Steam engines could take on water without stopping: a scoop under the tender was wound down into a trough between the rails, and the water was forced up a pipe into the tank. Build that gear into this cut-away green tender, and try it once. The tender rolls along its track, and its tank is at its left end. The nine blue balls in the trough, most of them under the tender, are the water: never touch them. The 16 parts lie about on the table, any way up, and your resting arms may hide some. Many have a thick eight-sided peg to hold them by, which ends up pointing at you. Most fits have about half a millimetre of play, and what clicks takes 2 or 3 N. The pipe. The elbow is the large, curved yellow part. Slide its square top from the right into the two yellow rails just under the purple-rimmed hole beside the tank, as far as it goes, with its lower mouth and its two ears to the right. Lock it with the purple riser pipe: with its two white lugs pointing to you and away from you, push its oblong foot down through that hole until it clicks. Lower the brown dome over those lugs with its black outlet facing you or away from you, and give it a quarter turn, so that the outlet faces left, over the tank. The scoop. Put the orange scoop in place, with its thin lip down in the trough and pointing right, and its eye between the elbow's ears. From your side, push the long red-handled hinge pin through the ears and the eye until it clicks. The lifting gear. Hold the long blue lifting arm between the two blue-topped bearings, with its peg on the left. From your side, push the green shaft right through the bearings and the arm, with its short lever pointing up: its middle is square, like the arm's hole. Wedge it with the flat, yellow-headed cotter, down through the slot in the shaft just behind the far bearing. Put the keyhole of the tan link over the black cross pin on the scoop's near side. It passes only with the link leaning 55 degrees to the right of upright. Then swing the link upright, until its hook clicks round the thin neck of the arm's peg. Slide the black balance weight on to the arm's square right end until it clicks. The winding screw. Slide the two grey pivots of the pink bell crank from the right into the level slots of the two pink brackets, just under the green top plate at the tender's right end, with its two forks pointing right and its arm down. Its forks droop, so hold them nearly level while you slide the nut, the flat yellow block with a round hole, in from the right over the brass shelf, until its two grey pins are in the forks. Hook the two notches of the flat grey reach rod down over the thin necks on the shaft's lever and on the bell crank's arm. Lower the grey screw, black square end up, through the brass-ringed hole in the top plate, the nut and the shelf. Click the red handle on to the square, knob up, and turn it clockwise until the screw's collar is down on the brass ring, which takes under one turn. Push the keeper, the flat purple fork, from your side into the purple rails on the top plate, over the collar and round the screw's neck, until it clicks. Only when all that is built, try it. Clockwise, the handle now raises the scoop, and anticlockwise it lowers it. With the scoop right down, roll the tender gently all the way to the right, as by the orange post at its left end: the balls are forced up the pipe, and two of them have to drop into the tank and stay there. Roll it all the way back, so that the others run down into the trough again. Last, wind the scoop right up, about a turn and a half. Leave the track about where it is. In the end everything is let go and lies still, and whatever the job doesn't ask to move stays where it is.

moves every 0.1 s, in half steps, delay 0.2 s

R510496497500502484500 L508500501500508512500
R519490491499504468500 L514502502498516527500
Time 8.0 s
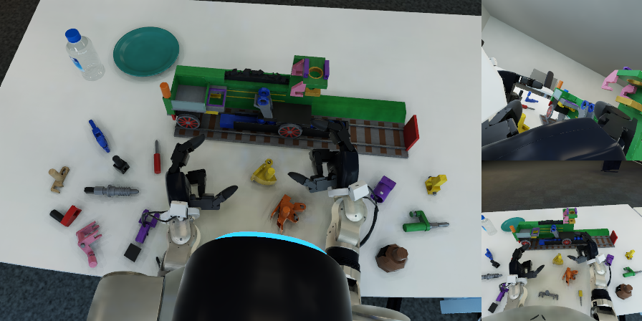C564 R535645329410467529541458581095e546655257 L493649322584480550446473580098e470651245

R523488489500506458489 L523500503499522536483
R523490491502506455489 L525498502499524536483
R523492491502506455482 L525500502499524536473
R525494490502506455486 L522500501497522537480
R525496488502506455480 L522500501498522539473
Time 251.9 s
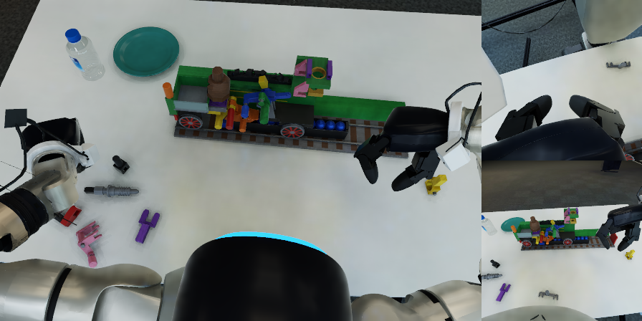C564 R560623301483588455406498533024e585602265 L422650326492599511479488597030e427597267

L446516492491478495500
L446516492491476495500
L452514491493480497500
L467506493496488501500
L471506494496490501500
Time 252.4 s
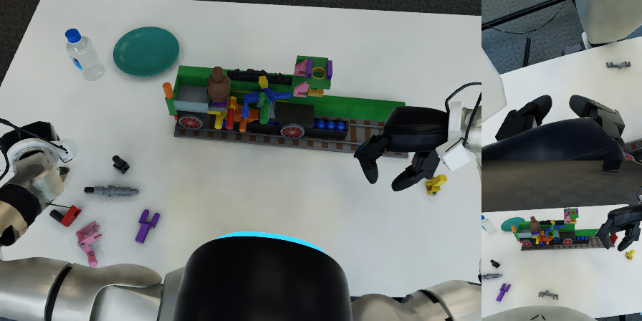C564 R560623301483588455406498533024e585602265 L413653325497600504463495593030e427599268

L473508494496490499500
L471506496496490501500
L471504496496490501500
L471504496496490503500
L471504496496492503500
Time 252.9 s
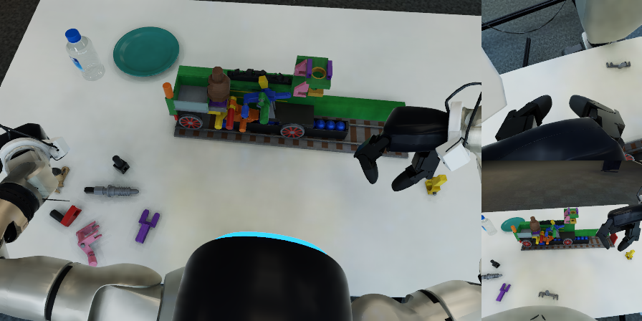C564 R560623301483588455406498533024e585602265 L409655326500600502457498590030e427601269

L473502494496492503500
L479500495499494504500
L483498494
L487498494
L487498494
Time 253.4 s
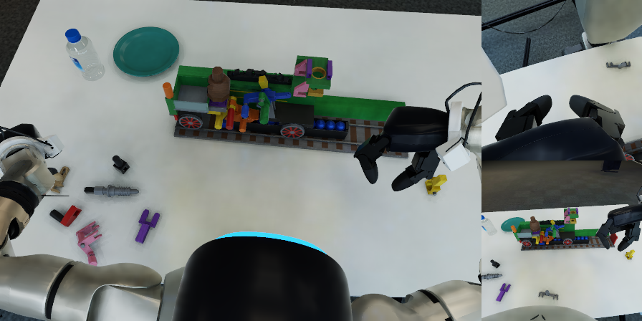C564 R560623301483588455406498533024e585602265 L407656326501600502453499588030e427603270

L487498494
L487498494
L489498496
L492498497
L495498497
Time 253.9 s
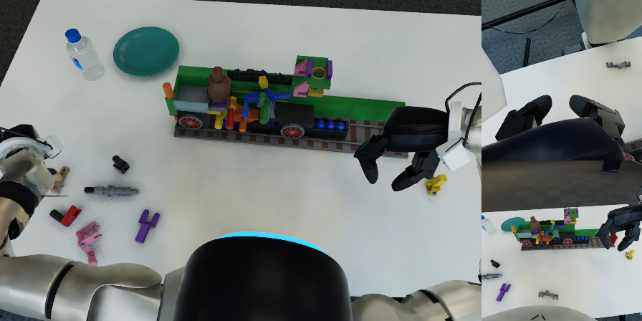C564 R560623301483588455406498533024e585602265 L406656325500600502452499588030e427603270

hold
hold
hold
hold
L502514502
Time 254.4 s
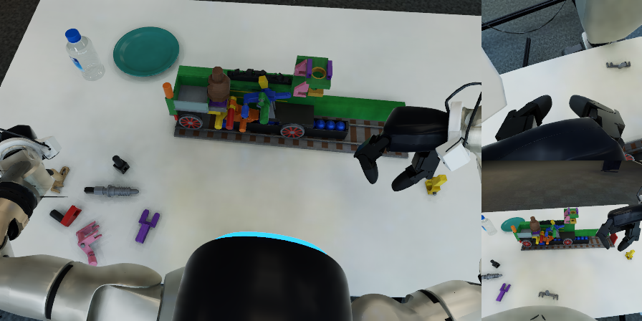C564 R560623301483588455406498533024e585602265 L405656325499600501452498588030e427603270

L502528500500502498500
L500532500
L498528498
L498524498
L498522498
L498520498
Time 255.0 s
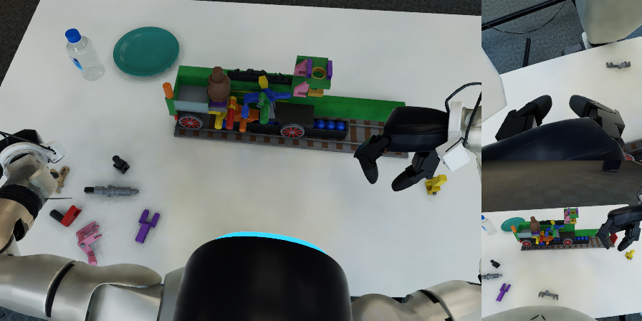C564 R560623301483588455406498533024e585602265 L406661325500600502453499588030e427606271

L498520498
L497520496
L497516496
L498510498498500500468
L498506498498500500468
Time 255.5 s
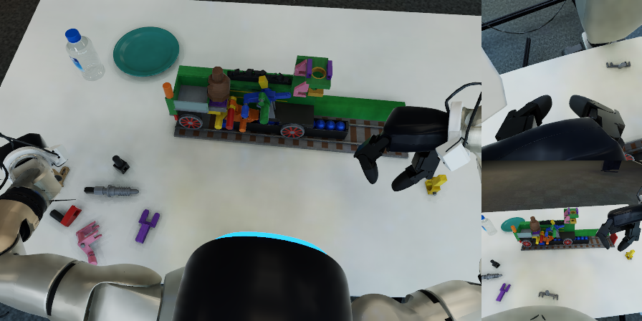C564 R560623301483588455406498533024e585602265 L406664325500600502453499588030e428608271

L500506498498498500480
L502504500498500500491
L502504500498500500491
L502504500498500498491
L502504498
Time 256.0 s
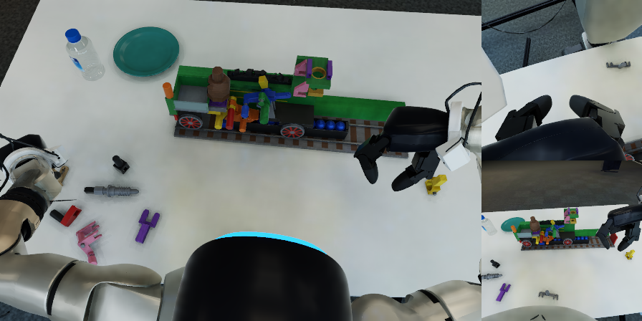C564 R560623301483588455406498533024e585602265 L405665325499600501452499588012e428609272

L502504498
L502504498
L502504498
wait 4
L502488498
L504472497
L517460491500516500491
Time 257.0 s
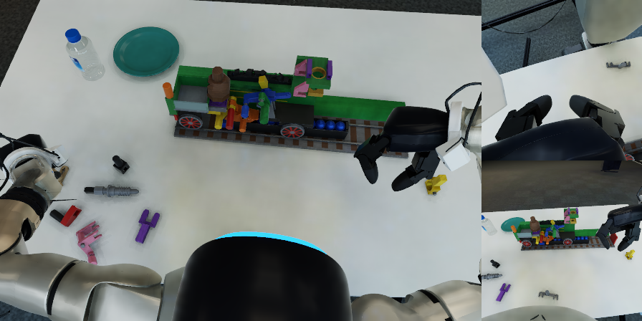C564 R560623301483588455406498533024e585602265 L405664325500600500452500588012e428607271

L527448490502528500491
L543454492504540497491
L554464496503546495491
L554470496504548497491
L550472497504548497491
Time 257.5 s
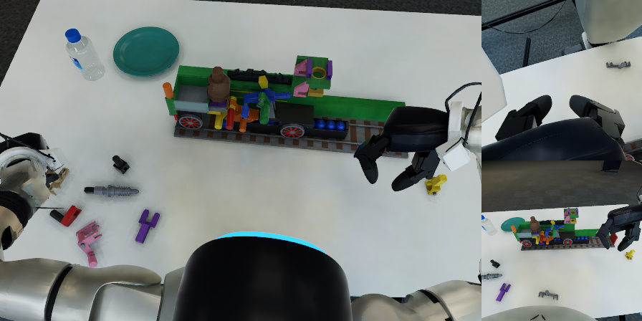C564 R560623301483588455406498533024e585602265 L411657321501600498471502596012e427599267

L548474497502548500491
L546474497502546502491
L544474496503546504491
L544476496503548504491
L544478498503548504491
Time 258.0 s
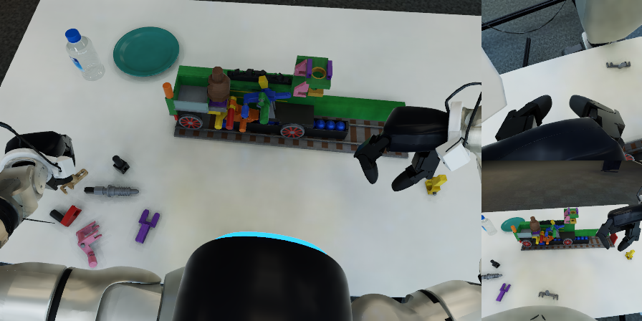C564 R560623301483588455406498533024e585602265 L421652319501600497505503600012e428592264

L544478498503548504491
L542480498503546506491
L542478500503546508491
L543476502503546508491
L543476504505548507491
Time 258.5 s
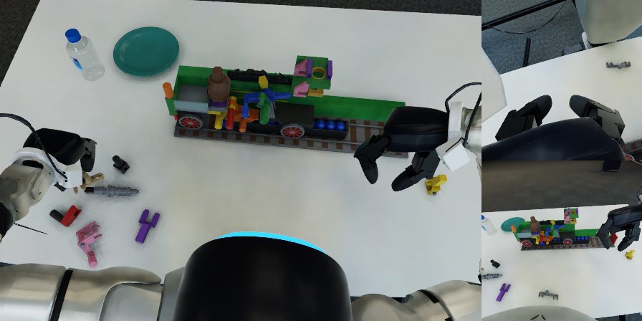C564 R560623301483588455406498533024e585602265 L430650317498600496539504592012e429589263

L543478504505546509491
L543480504506546511491
L545480506506546511491
L545482506506546511491
L545482506506546511491
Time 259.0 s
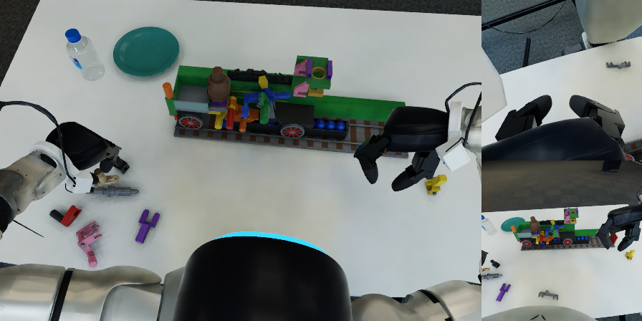C564 R560623301483588455406498533024e585602265 L439647317490599500568507573012e429589263

L546484508506546511491
L546484508506546513491
L544484508506544513491
L542484508508544515491
L544484508508544515491
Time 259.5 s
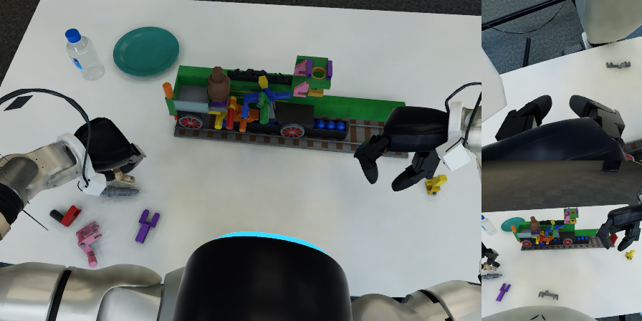C564 R560623301483588455406498533024e585602265 L448646317482598506588514546012e428592265

L529486508508530511491
L527486506507526509491
L527488506507526509491
L531486508507526509491
L521488507507518505491
